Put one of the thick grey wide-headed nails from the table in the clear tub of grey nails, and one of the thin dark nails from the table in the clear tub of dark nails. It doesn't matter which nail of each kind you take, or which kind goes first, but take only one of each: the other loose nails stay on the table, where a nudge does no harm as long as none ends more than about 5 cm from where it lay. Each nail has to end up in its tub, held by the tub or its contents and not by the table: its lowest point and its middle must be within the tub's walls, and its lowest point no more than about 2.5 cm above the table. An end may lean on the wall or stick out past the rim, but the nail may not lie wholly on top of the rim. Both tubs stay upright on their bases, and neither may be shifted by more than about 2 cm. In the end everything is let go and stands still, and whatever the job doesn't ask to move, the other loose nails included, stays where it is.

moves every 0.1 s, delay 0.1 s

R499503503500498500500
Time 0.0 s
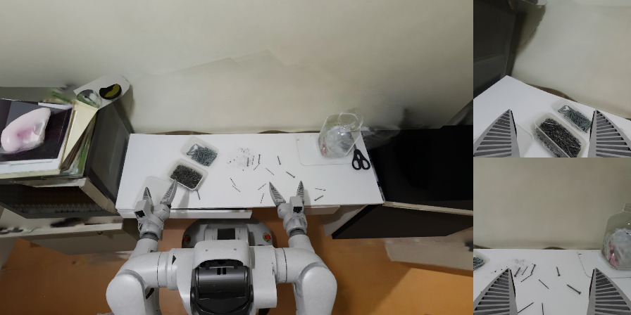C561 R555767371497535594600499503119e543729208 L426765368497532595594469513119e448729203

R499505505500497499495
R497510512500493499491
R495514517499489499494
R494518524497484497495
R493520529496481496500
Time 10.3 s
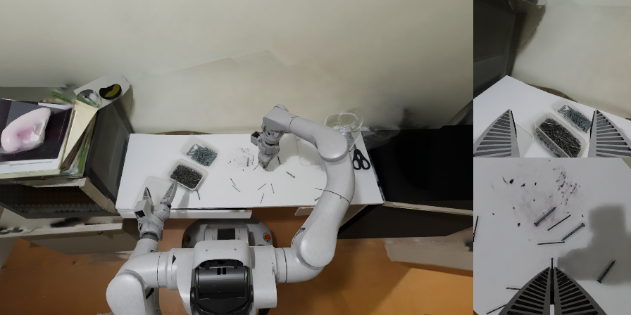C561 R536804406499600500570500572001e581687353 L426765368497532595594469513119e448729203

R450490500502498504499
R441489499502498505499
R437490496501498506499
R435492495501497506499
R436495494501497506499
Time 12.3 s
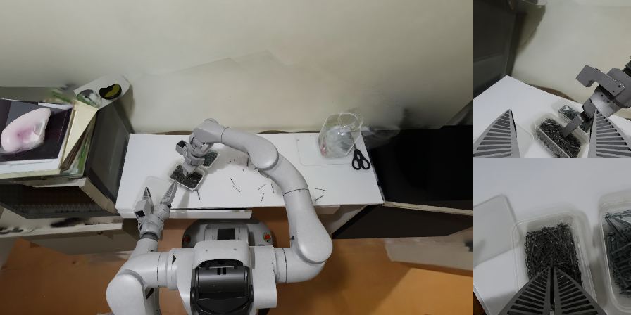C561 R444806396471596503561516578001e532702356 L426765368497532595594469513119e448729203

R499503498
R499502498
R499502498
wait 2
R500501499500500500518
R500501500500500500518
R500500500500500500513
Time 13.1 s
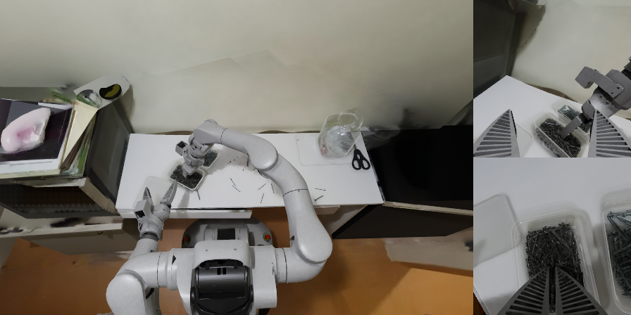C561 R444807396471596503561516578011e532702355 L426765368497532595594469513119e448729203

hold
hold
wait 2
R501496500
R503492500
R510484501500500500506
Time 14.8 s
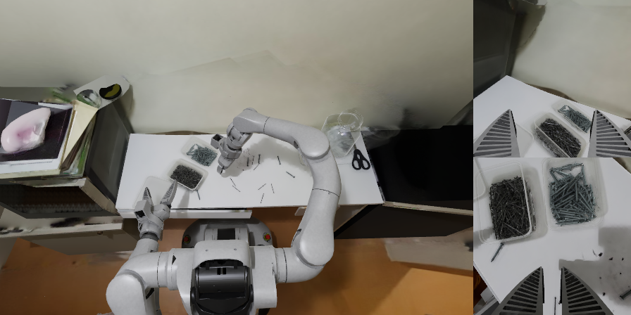C561 R489796398479598502562512578026e568690358 L426765368497532595594469513119e448729203

R565502501499501495500
R565503501499501495505
R564504500499500495505
R564505500499500495500
R563505500499501495500
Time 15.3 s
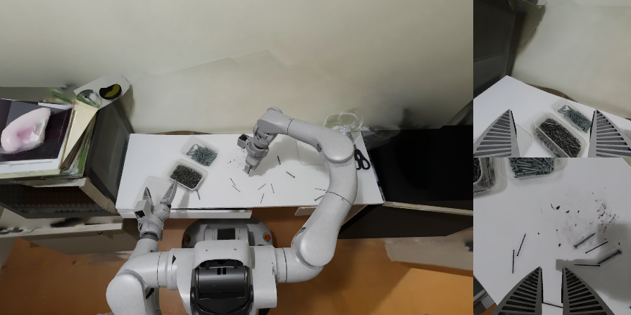C561 R522799400489599501562506578030e584689352 L426765368497532595594469513119e448729203

R562505500499501495500e523490485
R561506500500501495500e521490485
R555504505501500497505
R553505504500500497505
R546506502500501498505
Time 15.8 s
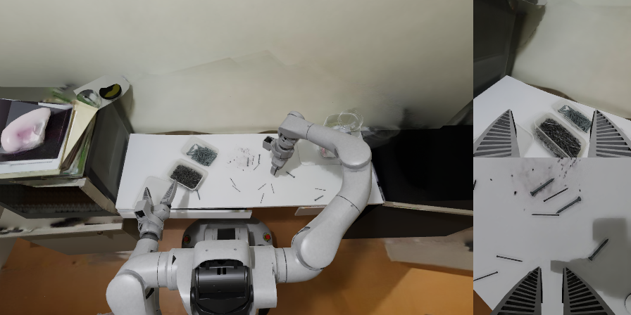C561 R554804401498600500562501578033e595686345 L426765368497532595594469513119e448729203

R540505503
R530504502500501499500
R522503503
R513501503
R508500502
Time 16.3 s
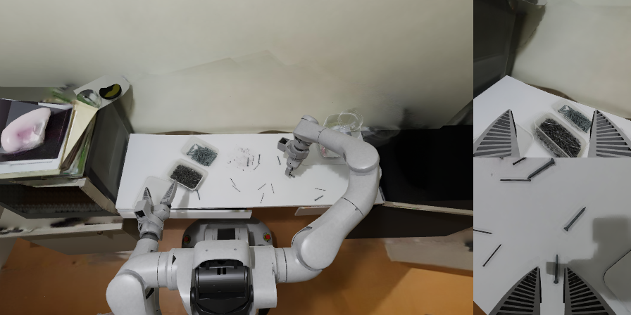C561 R570807402501600500563500578036e600687341 L426765368497532595594469513119e448729203

R503499502
R501498501
R501498501
R501498501
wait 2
R501505501500501500496
R501510501
R500510500
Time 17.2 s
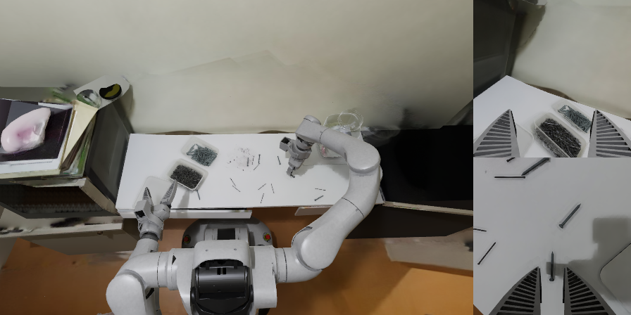C561 R572808403501600500563500577034e601687340 L426765368497532595594469513119e448729203

R499508500500501500494
R498507501500502500493
R498508500
R498508499
R498506499
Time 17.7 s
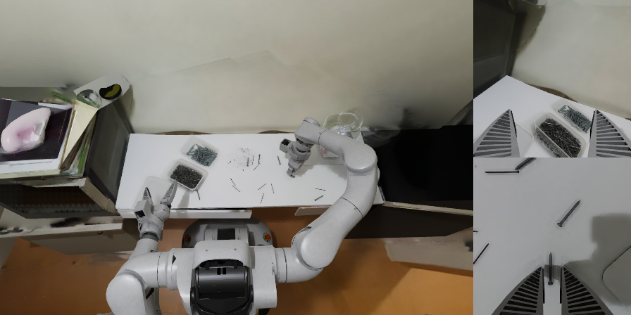C561 R573812403501600500565499576025e600689341 L426765368497532595594469513119e448729203

R497505500500501501493
R498506501501501501493
R498505500
R497503499
R497501499
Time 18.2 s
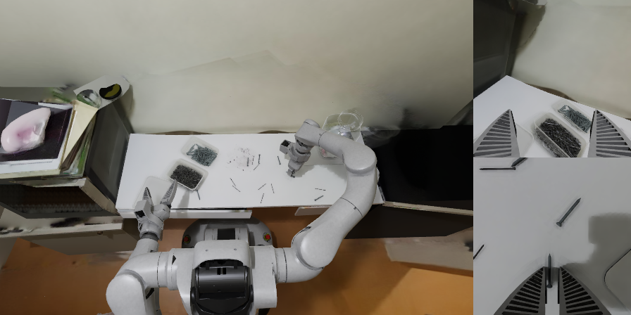C561 R573814403501600501565499576018e600691340 L426765368497532595594469513119e448729203

R497501499
R497501500
R498501500
R497501500
R497500500
R498500499
R498500499
R498500500
R498500500
R498500500
R498500500
R498500500
R498500500
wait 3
R500501500500500500494
R500502500499500500494
hold
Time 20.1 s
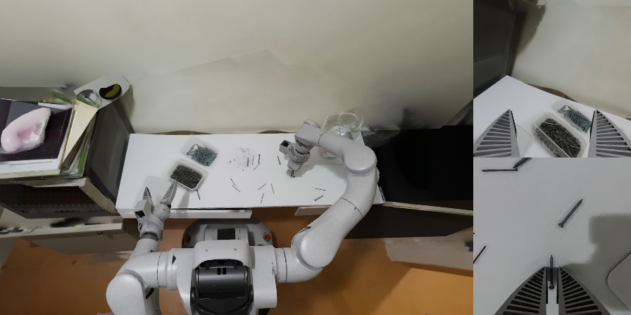C561 R572814403500600501565499576013e600691340 L426765368497532595594469513119e448729203

hold
hold
hold
hold
R501500500500500499488
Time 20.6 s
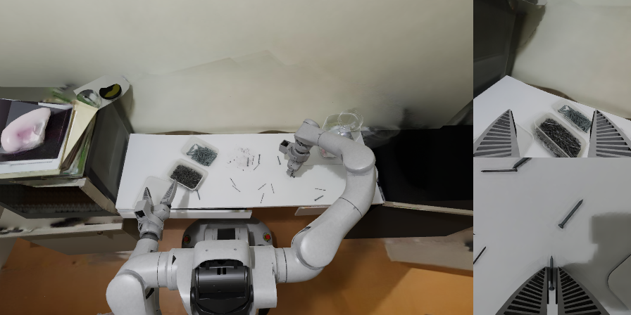C561 R572814403500600500565500576012e600691341 L426765368497532595594469513119e448729203

R501500500501500499488
R501500500500500500495
R500500498500500500495
R501500499500500500495
R501495500
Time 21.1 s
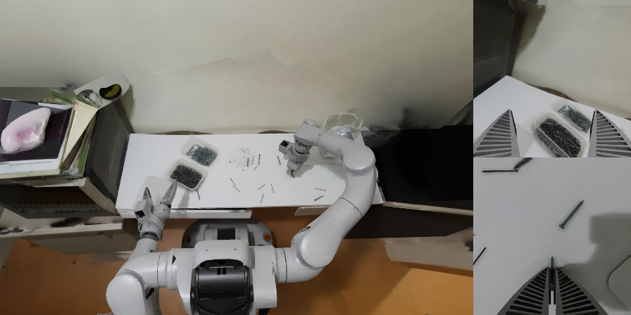C561 R572814403500600500565499576006e600691341 L426765368497532595594469513119e448729203

R501490500
R498481501
R496476502
R491477503
R487481504
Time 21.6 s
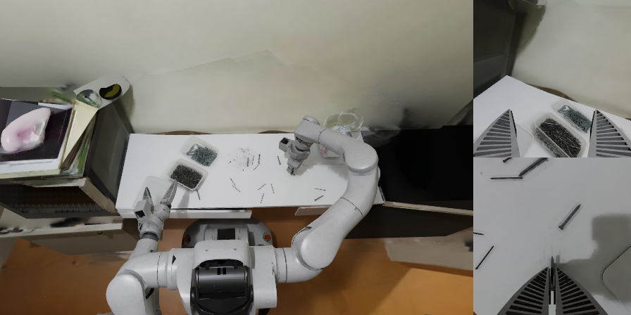C561 R570808403501600500565499576006e600688341 L426765368497532595594469513119e448729203

R491489502
R497495501
R500497501
R500497501
R500498501
R500498501
R500498501
R500498500
R500498500
R500498501
R500498501
R500498501
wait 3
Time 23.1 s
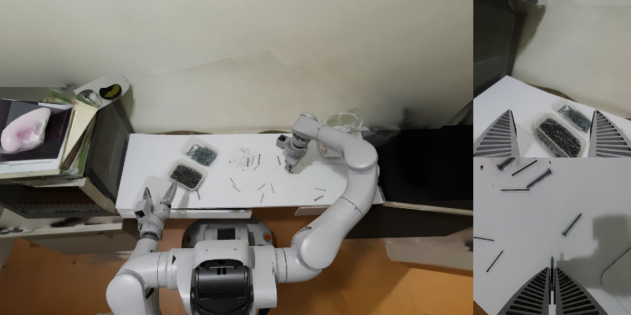C561 R568804404500600500565500576006e599686342 L426765368497532595594469513119e448729203

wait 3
R496499501
R491499502
R480498505501500500495
R472499506502500501495
R461499508502500501495
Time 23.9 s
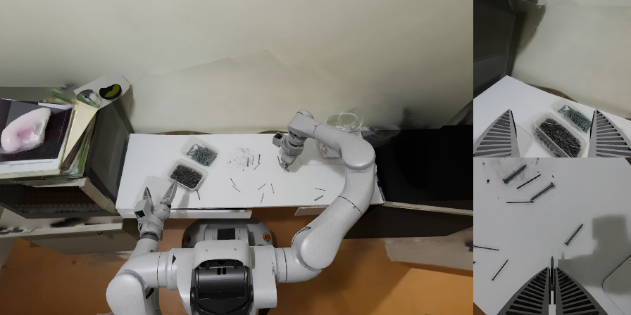C561 R561802406500600502565499576006e596686344 L426765368497532595594469513119e448729203

R453500510502500501495e479501516
R445500512504499502495
R440499516506499503495
R438500516506499503495
R438502515506499503495
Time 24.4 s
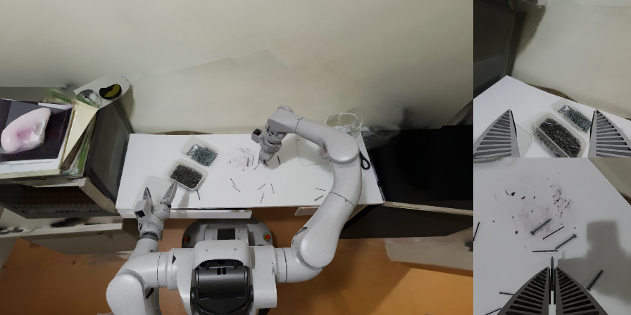C561 R534800412495599510566496575006e585687351 L426765368497532595594469513119e448729203

R436503515506499503495
R436503515506499503495
R435504516506499504495
R435505516506500504495
R435506515506500503495
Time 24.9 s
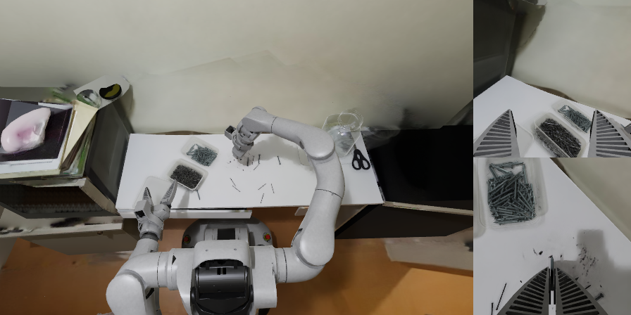C561 R502799420489597521566491575006e569691357 L426765368497532595594469513119e448729203

R434507514505499503495
R436510513504499503495
R439511512504500502495e447526499
R450513509e450525495
R464518504
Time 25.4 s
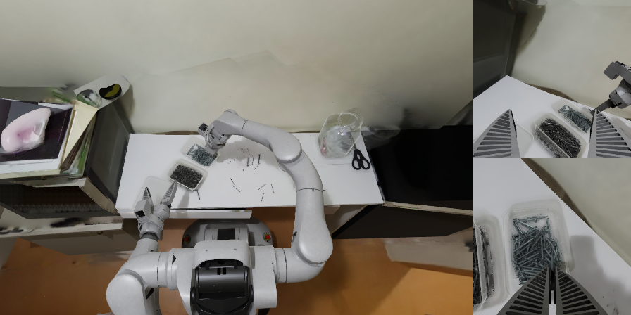C561 R470801428484594530567488573006e546699358 L426765368497532595594469513119e448729203

R474516502
R481514500
R489513500
R494511499
R497509499
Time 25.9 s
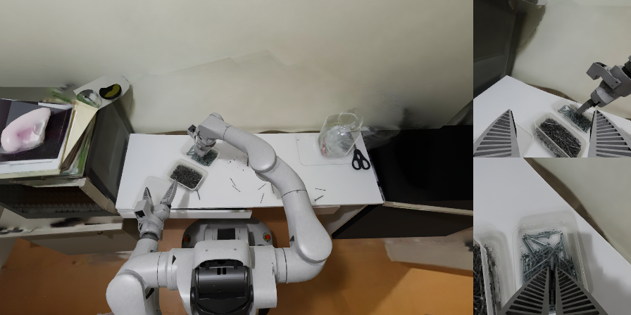C561 R459806430484594530567488574006e530705354 L426765368497532595594469513119e448729203

R500507499
R500505499
R501504500
R501503500
R502503499
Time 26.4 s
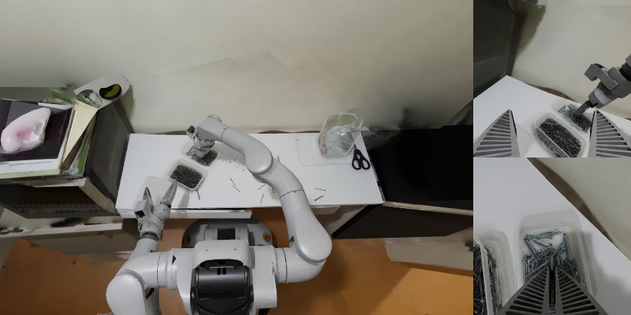C561 R459807429484594529567488574006e527706353 L426765368497532595594469513119e448729203

R502503499
R502503501
R501502501
R501503500
R501503499
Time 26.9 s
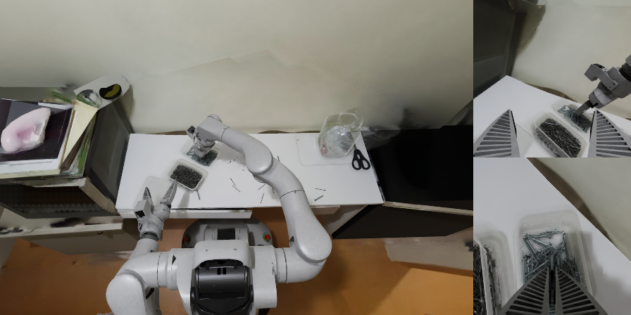C561 R459807429484594529567488574006e528706353 L426765368497532595594469513119e448729203

R501503499
R501503500
R502503501
R502503500
R501503499
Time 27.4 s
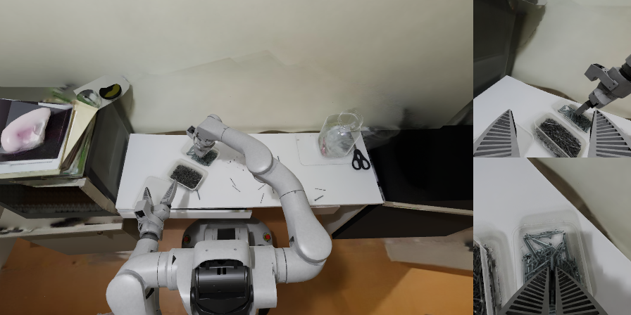C561 R459807429484594529567488574006e528706353 L426765368497532595594469513119e448729203

R501503500
R502503501
R501503500
R501503500
R501503500
R501503500
R501503499
R501503499
R501503500
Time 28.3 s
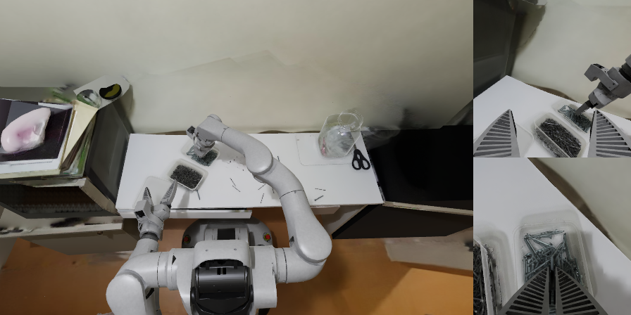C561 R459808429484594529566488574006e528706353 L426765368497532595594469513119e448729203

R502502501
R502503500
R501503500
R501502500
R502502500500500500514
R501503500500500500514
R501502501500500500512
R501502501
R500502500
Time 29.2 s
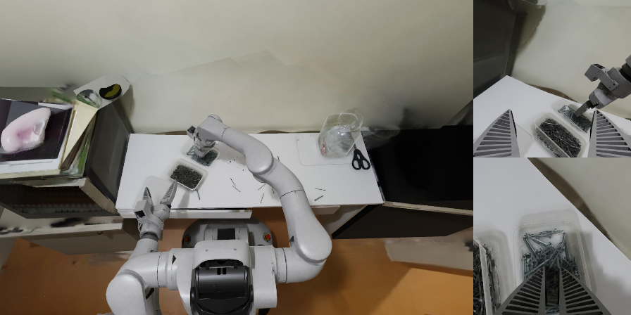C561 R459808429484594529567488574018e528706353 L426765368497532595594469513119e448729203

R501502500
R501503500
R501498500500499500507
R502493500500500500507
R503482500500500500508
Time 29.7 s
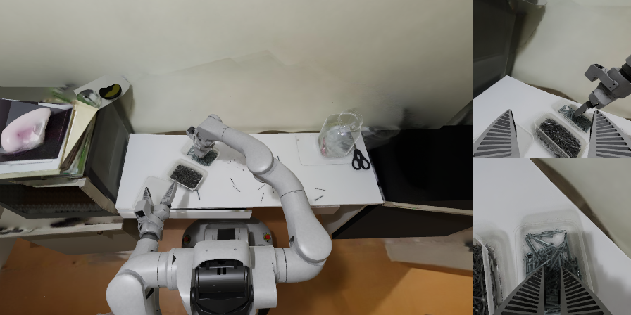C561 R459807429484594529566489574022e529705354 L426765368497532595594469513119e448729203

R504474499500500500505
R509469498501500500507
R513468497501500500506
R516474496501500499508
R516480495500500499506
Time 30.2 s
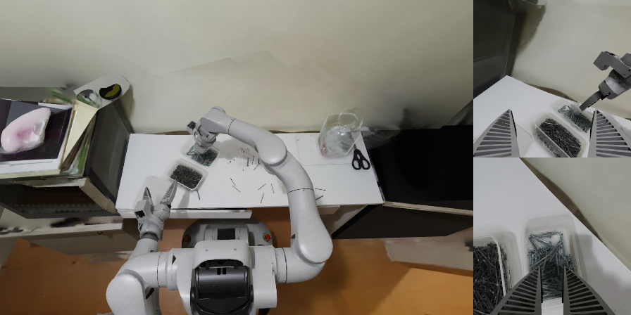C561 R461794427483594529566489574033e536698357 L426765368497532595594469513119e448729203

R511489495500500500508
R508494499500501500506
R504498500
R501499501
hold
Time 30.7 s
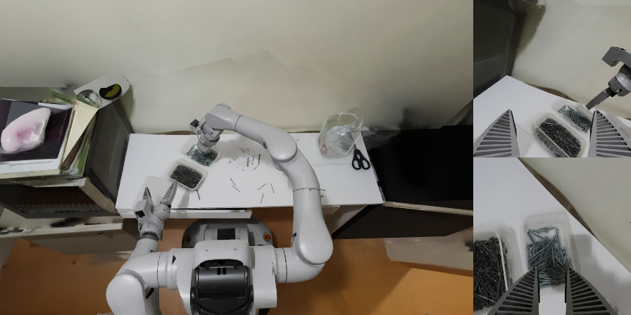C561 R465790425484594529566489574041e542695359 L426765368497532595594469513119e448729203

hold
hold
hold
hold
hold
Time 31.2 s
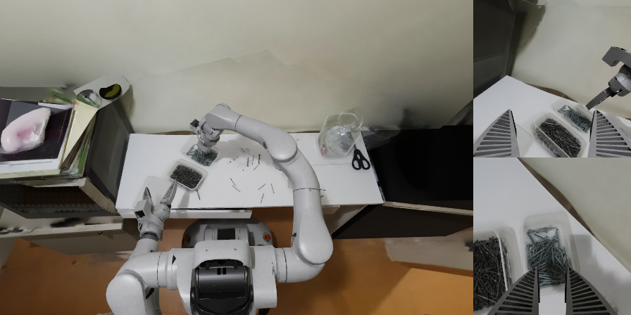C561 R465790425484594529566489574041e542695359 L426765368497532595594469513119e448729203

hold
hold
hold
hold
hold
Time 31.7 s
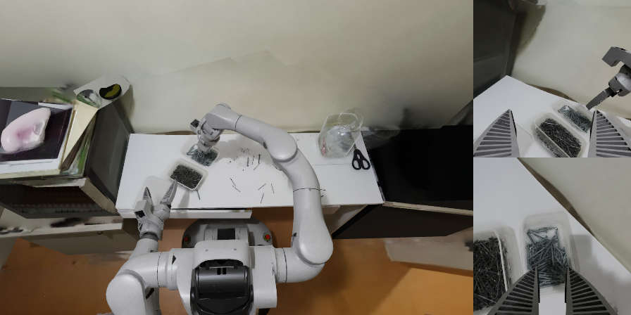C561 R465790425484594529567489574041e542695359 L426765368497532595594469513119e448729203

hold
hold
hold
hold
hold
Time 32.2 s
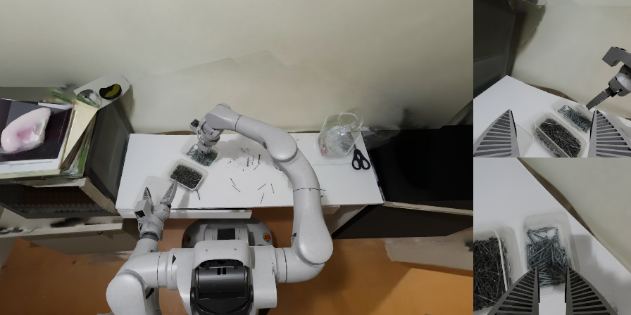C561 R465790425484594529567489574041e542695359 L426765368497532595594469513119e448729203

done
